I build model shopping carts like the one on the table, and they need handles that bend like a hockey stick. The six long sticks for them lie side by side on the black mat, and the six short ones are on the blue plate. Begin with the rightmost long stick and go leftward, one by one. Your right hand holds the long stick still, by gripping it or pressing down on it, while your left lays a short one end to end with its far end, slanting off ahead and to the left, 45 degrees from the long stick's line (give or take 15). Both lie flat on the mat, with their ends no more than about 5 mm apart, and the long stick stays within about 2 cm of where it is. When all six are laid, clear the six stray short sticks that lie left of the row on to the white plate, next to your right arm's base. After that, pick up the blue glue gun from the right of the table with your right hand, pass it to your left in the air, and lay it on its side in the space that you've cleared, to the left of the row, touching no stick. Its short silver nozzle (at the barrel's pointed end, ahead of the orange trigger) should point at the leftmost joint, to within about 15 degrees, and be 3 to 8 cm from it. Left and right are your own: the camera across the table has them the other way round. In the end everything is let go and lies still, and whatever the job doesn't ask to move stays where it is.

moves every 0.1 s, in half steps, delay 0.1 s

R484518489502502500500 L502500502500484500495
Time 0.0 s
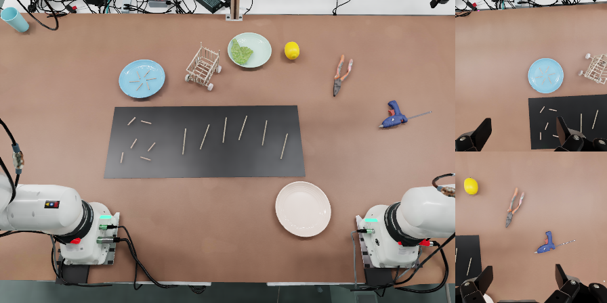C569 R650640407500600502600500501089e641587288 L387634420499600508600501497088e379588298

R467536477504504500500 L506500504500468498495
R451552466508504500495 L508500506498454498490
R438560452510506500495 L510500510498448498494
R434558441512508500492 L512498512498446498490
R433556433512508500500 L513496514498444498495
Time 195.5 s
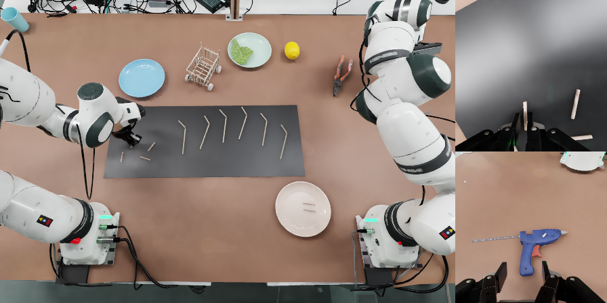C569 R674733404514573433402500479054e612651349 L405752354500600499591500459015e385589299

L502512500
L504510500
L504510498
L502508498
L504504498
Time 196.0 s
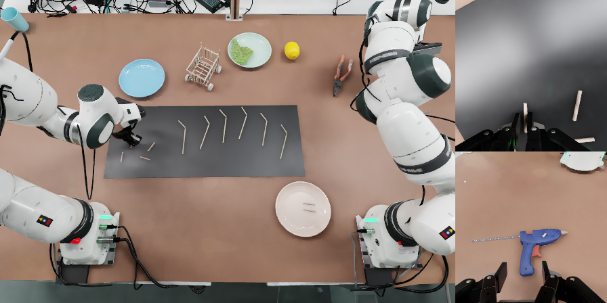C569 R674733404514573433402500479054e612651349 L405754354500600500591500459015e386589300

L504502498
L504498500
L504498500
L504498500
L504498500
L504498500
L504498500
L504498500
L504498500
L504498500
L504498500500498500485
L504498500500498500485
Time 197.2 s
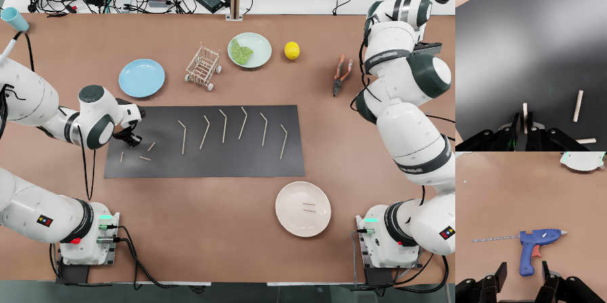C569 R674733404514573433402500479054e612651349 L405754354500600500591500459015e386590301

L504498498500498500486
L504498498
hold
hold
hold
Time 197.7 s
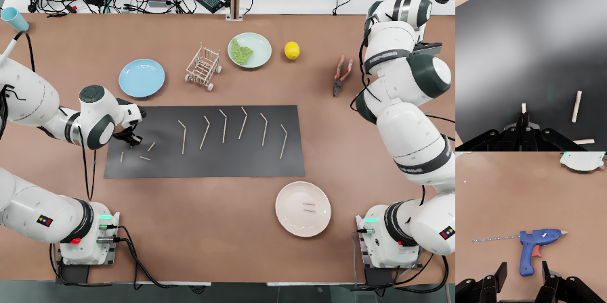C569 R674733404514573433402500479054e612651349 L406754354500600500592500460004e386589300

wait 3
L500458500
L502416500
L524386491500506500496
L545362484502510500496
L569384473506516502496
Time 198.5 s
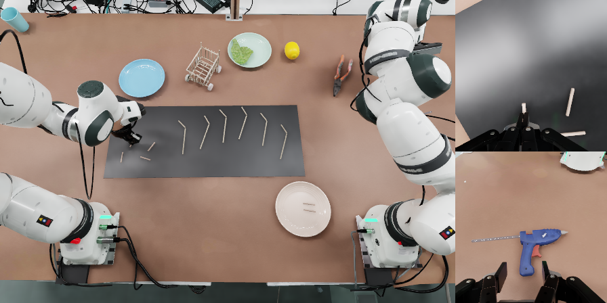C569 R674733404514573433402500479054e612651349 L407748353500600498592499460004e384588294

L581418463506518502496
L578454457506520504496
L576480455504522504496
L576490457502522504496
L575492461502520504496
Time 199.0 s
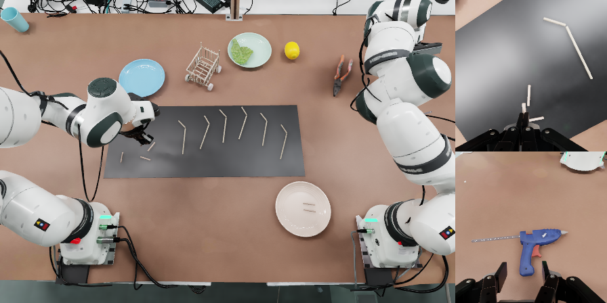C569 R674733404514573433402500479054e612651349 L423736347500600502587501450004e380585278

L581492465502520502496
L587492469502520502496
L589492472502520502496
L593496472500520502496
L595500472500520502496
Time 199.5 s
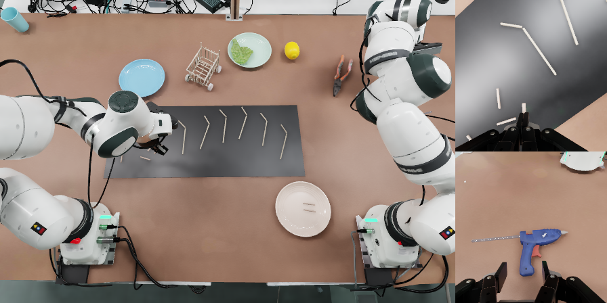C569 R674733404514573433402500479054e612651349 L437735339499600504579503439004e382586276

L593502472498520504496
L597504472498520504496
L597504474500522504496
L593504476500522506496
L595504474500522506496
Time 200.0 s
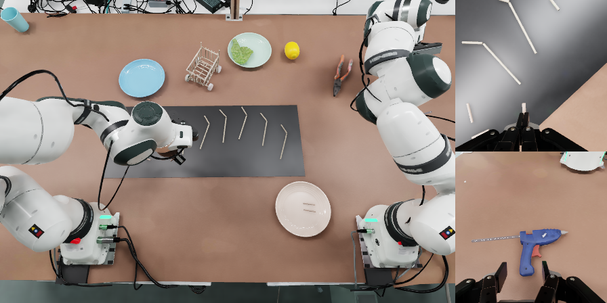C569 R674733404514573433402500479054e612651349 L454735332500600506571504430004e387586279

L595504474500522506496
L593504476500522506496
L595504476500522506496
L595504476500522506496
L593504476500520506496
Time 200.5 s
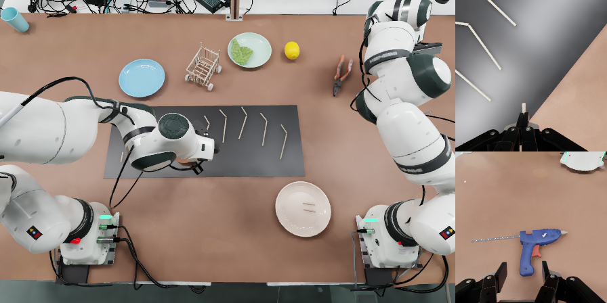C569 R674733404514573433402500479054e612651349 L470735325500600507561505421004e394587283

L595504476500520506496
L597504476502520506496
L595504478502520506496
L597504478502522506496
L599504478502522508496
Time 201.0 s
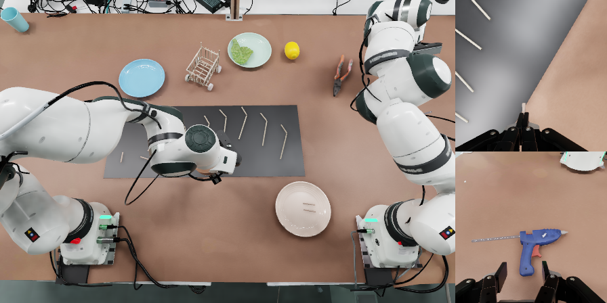C569 R674733404514573433402500479054e612651349 L486735318501600508551507414004e402590288

L595504480502520508496
L599506480502520506496
L599506480504520506496
L597506482504520506496
L599506480504520506496
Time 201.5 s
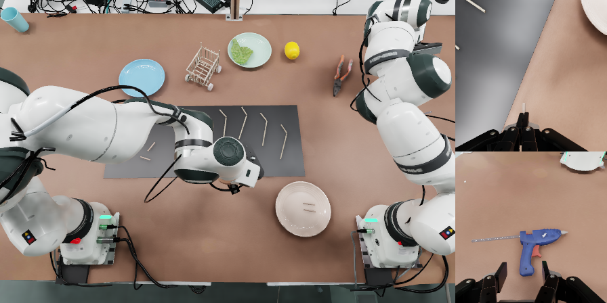C569 R674733404514573433402500479054e612651349 L503734311501600509539508408004e411594292

L601506480504522506496
L599506484504520506496
L599506484506520506496
L601506484506520506496
L600506486506522506496
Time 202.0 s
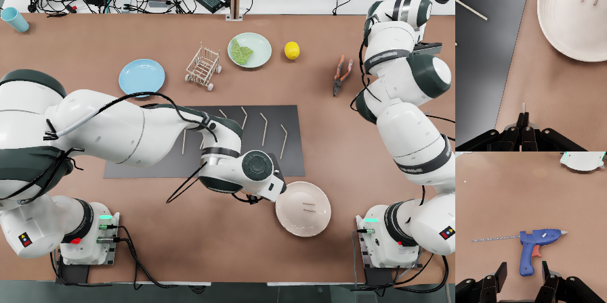C569 R674733404514573433402500479054e612651349 L519734303501599510527509404004e421600295

L602506486506522506496
L604506486506522506496
L602506488504524506496
L604508488504526506496
L606508488506526506496
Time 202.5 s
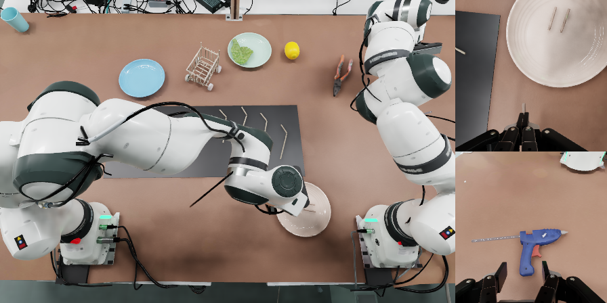C569 R674733404514573433402500479054e612651349 L535734296501599512516511402004e431608295

L604508490506526506496
L604508488506526506496
L606508488506526506496
L604508492506524504496
L606510492506524504496
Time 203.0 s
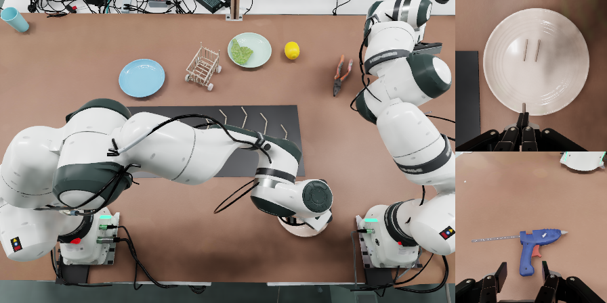C569 R674733404514573433402500479054e612651349 L551734289502599512503512401004e441619293

L606512492506526504496
L604514494508526506496
L594526498508520504496
L580536505508514504496
L567542511506510504496
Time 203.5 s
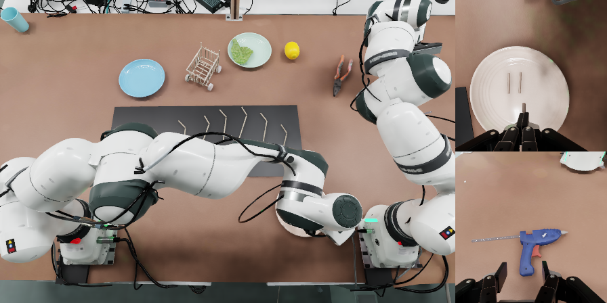C569 R674733404514573433402500479054e612651349 L567736282503599513491513401004e451634289

L555540518506510504496
L545532522506508502496
L535520527508508502496
L523516529508506502496
L515514529508506502496
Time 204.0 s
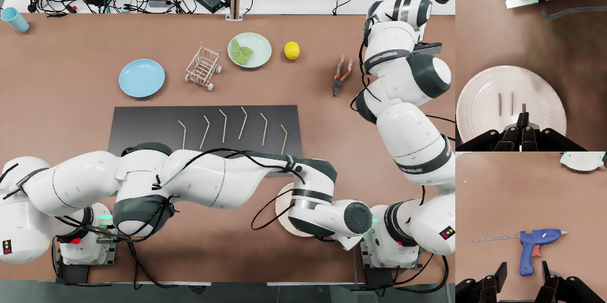C569 R674733404514573433402500479054e612651349 L574742279503599512489513401004e456647284

L509516530508506502496
L507516530508506504496
L507516530508506504496
L507516530508506502496
L507512528508506502496
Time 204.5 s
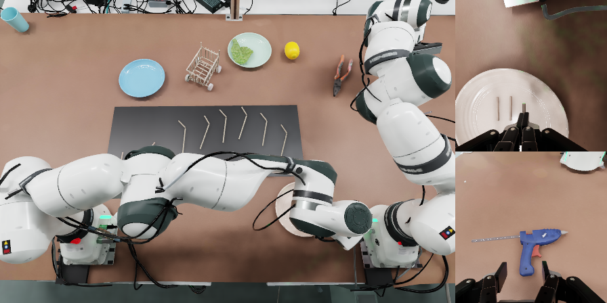C569 R674733404514573433402500479054e612651349 L575745279502599512489513401004e457650283

L505508528508506502496
L507504528508506502496
L509502528508506502496
L507502528508506502496
L507502528508506502496
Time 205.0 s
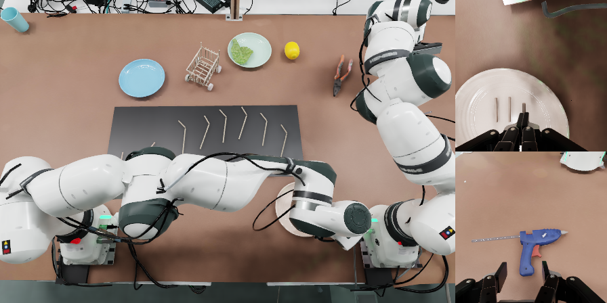C569 R674733404514573433402500479054e612651349 L575746280502599513489513401004e457651283

L505502524506506502496
L505500516
L502500508
hold
hold
